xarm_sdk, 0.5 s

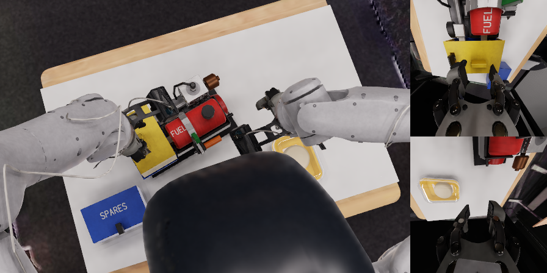R 356 -199 193, 27 7 -96, 93 23 28, 40. L 380 95 184, 4 -20 -98, -97 -24 1, 46. Camera 140 21 1270, 19 -6 -98, -29 -96 0
right.set_servo_cartesian([356.3, -199.2, 193.3, 164.0, -0.3, 103.9])
right.set_gripper_position(281)
left.set_servo_cartesian([380.0, 95.3, 183.7, 179.4, -11.8, -76.0])
left.set_gripper_position(327)

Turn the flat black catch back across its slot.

right.set_servo_cartesian([356.2, -199.2, 193.1, 164.0, -0.3, 103.8])
right.set_gripper_position(285)
left.set_servo_cartesian([442.2, 98.2, 187.1, 179.7, -0.4, -76.1])
left.set_gripper_position(200)
